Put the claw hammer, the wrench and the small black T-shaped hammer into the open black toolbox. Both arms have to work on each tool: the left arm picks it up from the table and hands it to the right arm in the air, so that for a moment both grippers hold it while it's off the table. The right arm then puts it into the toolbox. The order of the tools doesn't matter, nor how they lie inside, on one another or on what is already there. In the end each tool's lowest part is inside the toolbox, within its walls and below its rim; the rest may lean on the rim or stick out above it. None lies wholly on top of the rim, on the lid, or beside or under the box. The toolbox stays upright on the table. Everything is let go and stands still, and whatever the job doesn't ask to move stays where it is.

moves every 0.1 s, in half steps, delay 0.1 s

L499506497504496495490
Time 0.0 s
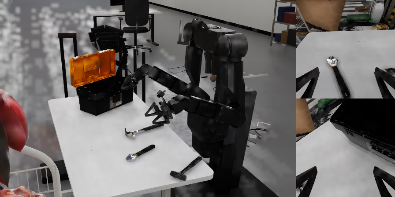C520 R463669746425561476501538592099e563682771 L501669635413535466465503594099e614680664

L498510493507490492490
R499496497 L493518489511482487495
L483524494519478483500
L476528496526472482500
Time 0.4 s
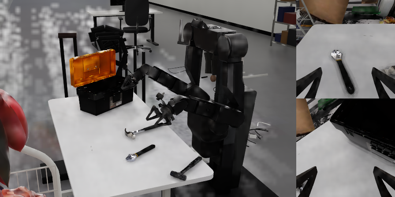C520 R463669746425561476501538592099e563682771 L503673632420546460457503590089e612680665

L476534491526468475500
L476538491528468474500
L476540489528468476500e417494506
L479534493524472481500e434490495
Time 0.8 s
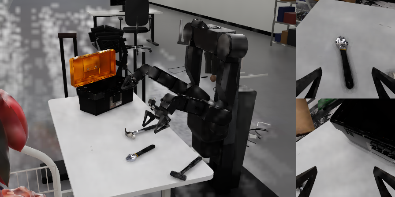C520 R463669746425561476501538592099e563682771 L501682628445569452434499575089e596681670

L480530497516482480500
L482520504513490488500
L480514510511492493500
L485508512509494499500
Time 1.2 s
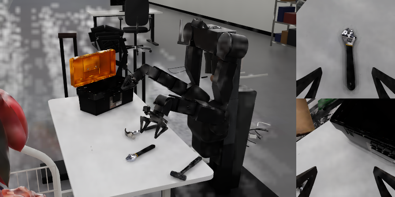C520 R463669746425561476501538592099e563682771 L500686626458577452427503568089e589680669

L487502512506498502500e487498500
L490498509e492498497
L488496509
L492496504
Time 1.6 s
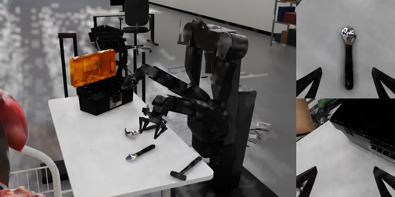C520 R463669746425561476501538592099e563682771 L499687626460578452425502566089e587680669

L492496504
L493496502
L495496502
hold
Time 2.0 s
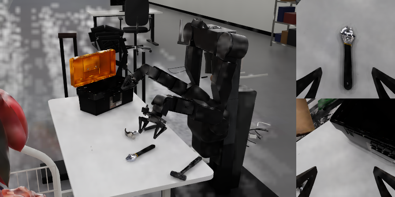C520 R463669746425561476501538592099e563682771 L499687627459578453425501567089e587679669

hold
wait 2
L487516489500500500460
L476530477500500500460
L468556459501498496473
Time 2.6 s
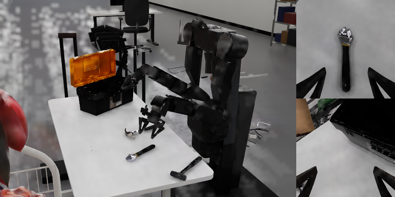C520 R463669746425561476501538592099e563682771 L496688627458578454426500567064e585679669

L465572445501498496494
L479578446500496494500e484488460
L494570451498496493500e495490462
L508550454494498492500
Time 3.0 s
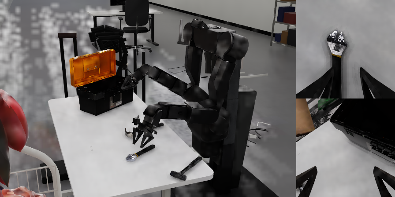C520 R463669746425561476501538592099e563682771 L487700622456578456426497567047e580677666

L508534467498498495500
L512520472
L521520476498498493500
L523518476498498493500
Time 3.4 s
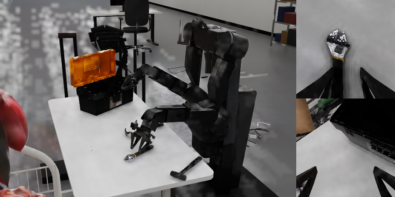C520 R463669746425561476501538592099e563682771 L485703620456577455426497568047e579676664

L523518476498496493500
L523520476498496493500
L523520478498498493500
L520516480498498495500
L520516480498496495500
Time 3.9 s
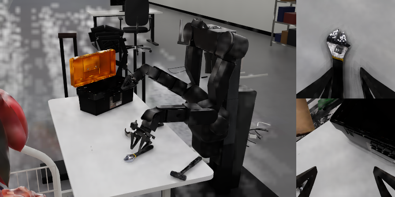C520 R463669746425561476501538592099e563682771 L485703619456578455426498568047e579676663

L520516480498496495500
L519504481500498494515
L519492481500498494515
L520492480497496497508
L516492478494496500500
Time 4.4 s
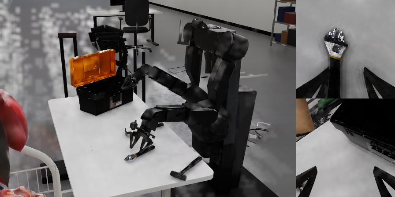C520 R463669746425561476501538592099e563682771 L485703620458580457427498568060e578676663

L513498481
L515498482
L514498484
L514498484
L512498485
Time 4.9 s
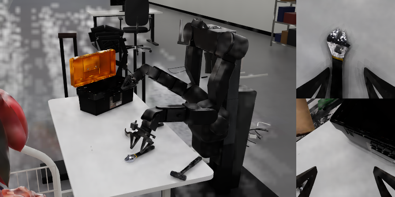C520 R463669746425561476501538592099e563682771 L486702618458579455426499567061e579676662

L510500491
L506500496
L503500497
hold
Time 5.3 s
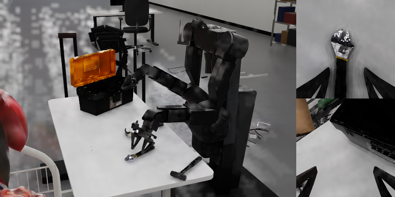C520 R463669746425561476501538592099e563682771 L487702618459579455426500567061e580676662

hold
L501502490500502500487
L502502482500504500487
L504510478501502498493
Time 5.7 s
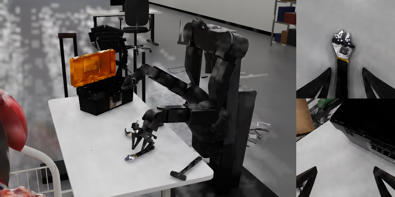C520 R463669746425561476501538592099e563682771 L487702616458579454426500567051e580676661

L502518484
L495520496
L494518500
L494510500
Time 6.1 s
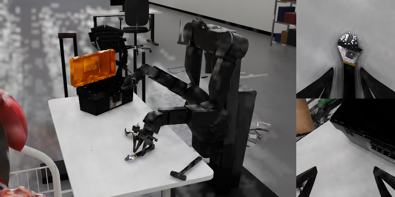C520 R463669746425561476501538592099e563682771 L488704613458578454426501568047e581676660

L493504502
L493502502
L493502502
L496502501
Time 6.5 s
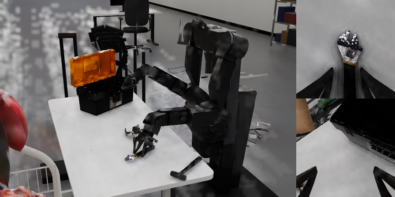C520 R463669746425561476501538592099e563682771 L489706613459579454426501568047e581676660

L496498501
L496496499
L496494501
L496496501
L496496499
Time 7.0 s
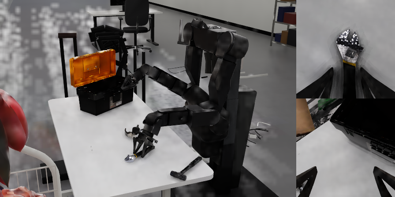C520 R463669746425561476501538592099e563682771 L488706613459579455426501568047e581676660

hold
hold
hold
R502498494496498499467 L497500503500500500460
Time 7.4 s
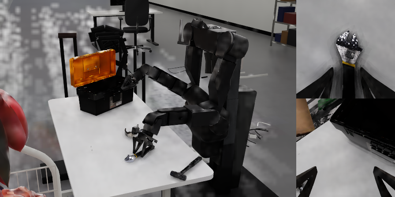C520 R463669746425561476501538592099e563682771 L488705613459579455426501568047e580676659

R502496488491496497467 L494500504500502500460
R503490480482492496481e482500527 L496500505500502500467
R503486473479490494500e476498536 L496498505500500500479
R505482474480486495500 L496480505499500502479
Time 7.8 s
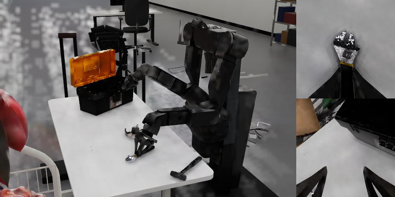C520 R463668743428561466500548588064e562682771 L488705613459579455427501568021e580676659

R505476468472486494500 L495462507501502503479
R505474468470488494500e480496514 L489434524510504508490
R504476472470490494500e479496524 L480404533513506517490
R506478472474488495500 L463394557523508530490
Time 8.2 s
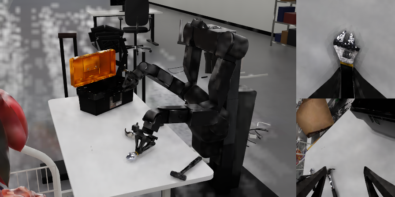C520 R465664734437555445495568573065e558681774 L488699617458583463428495569021e580676659

R505474468472486494500 L455400577536510536490
R506476466469488491500e481496510 L454412594540512538490e481502529
R503480469469490491500e484496515 L448420615543512539490e479502541
R506486470475486493500 L451424620542514536490
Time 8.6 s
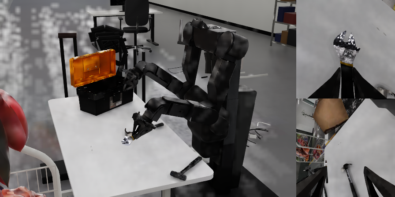C520 R467658726446542428492583555065e555681775 L482685629439578487436461566021e578676662

R503486469474486491500 L449424624544516537490
R501488467470488489500e490498499 L451422618546514538490
R502488465468488489500e493498502 L454420611547512536490e477498541
R506496464474486489500 L456420610547512536490e482498532
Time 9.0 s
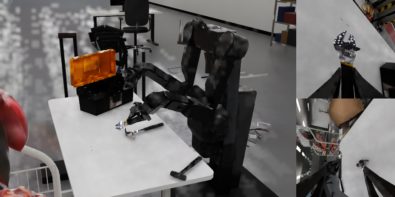C520 R468654720455529416491593537065e553680775 L475676646425565514452432555021e576676669

R503492461472488488500 L460424607537516532490
R507488451469488487500e499500480 L460424611543514534490
R511488445467486486500e500500481 L456420622549514536490
R507506469486492493500e501500492 L473444582530510523490e489498526
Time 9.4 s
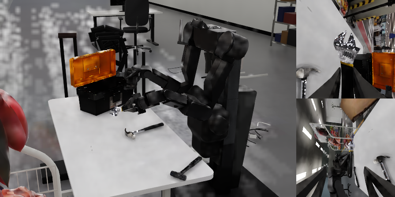C520 R469650711465511407496599513065e553680771 L468662666415536540476408531021e573676675

R513502452486492493500 L472450579529508521490e493498514
R516500457489492494500e505500480 L485470554512508513490e499500497
R520498437484490492500 L482468568522510514490
R512500460489494496500e502500488 L485474559519510513490e498500512
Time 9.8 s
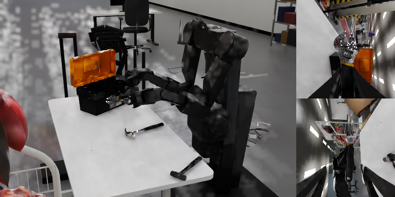C520 R471649705469505405498600506065e553680769 L464655675413520546487402518021e571676679

R517504453491494495500e503500492 L482478568519508511490e496498518
R512506472e502500501 L489484562512508508490e500500506
R517510466 L486484567514508509490
R513510469499498497500 L488484568516508510490
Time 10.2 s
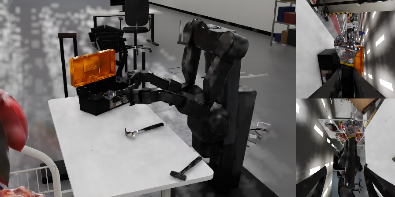C520 R472648699471501404499600501065e553680767 L461652682414508550495400507021e571675679

R517510464e498500512 L489488566514508507490
R510510478e495500520 L493488561513508505490e499500508
R512516491503496497500 L498490548508506503490e503500499
R501518504 L504498536497506501490
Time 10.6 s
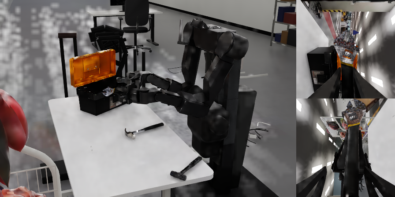C520 R475647693473498404499600498065e552680767 L458649689415500552499400499021e570675680

R501516504 L506502508
R503516503 L506502506
R503516503 L506502506
R501514504 L504498506
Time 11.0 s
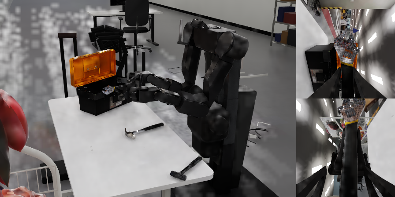C520 R475648693472498404500600498065e553680767 L458649691415500553499400499021e570675680

R499508504 L504498506
R499504502 L502496505
L502498505
L501498504
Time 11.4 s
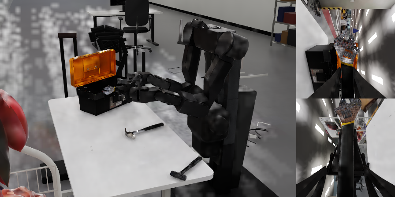C520 R475649693472499404500600499065e553680768 L458649691415500553500400499021e570675680

L501498504
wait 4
R496504505500500500460
R492506510500500500460
R493506508500500500460e487498523
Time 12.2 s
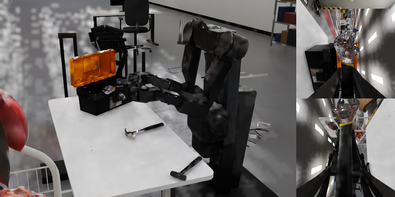C520 R475650694472500404500600500030e553680769 L459649691415500553500400500021e570675680

R494500506500500500470e489498519
R494504504504500501478
R496500501502500501478 L498496499
R496500501502500501478
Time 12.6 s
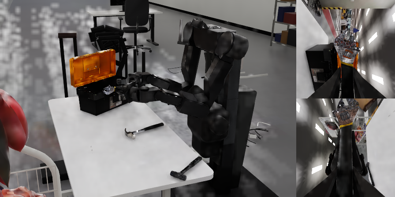C520 R475650694473499404501600499023e552680771 L459650691415500553499400500021e571675680

R496500501
R496502501
R496502501
R496502501
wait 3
L501500498500500500540
L501500496500500500540
L503502492500500500540e506500460
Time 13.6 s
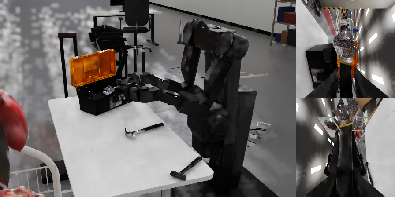C520 R474652695472502404502600501023e551680772 L459649691416500554500400500047e571675679

R505484498e490498522 L501502490501500498540e508500448
R499484515498498506490e481496540 L516516472487500493527
R497490533505494510490 L523512455488496492514
R483486553510496512490 L542514430483494489500
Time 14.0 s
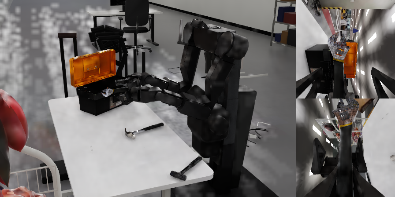C520 R472653697472503404502600503023e549679777 L460648689415501553499400499087e573676673

R476482566515494518490 L557524406476492485500e549502405
R469480580523494525490 L575542385468486478500e570500389
R466484583527492527490 L587556382460486471500
R468486578530492530490 L588552396461488471500
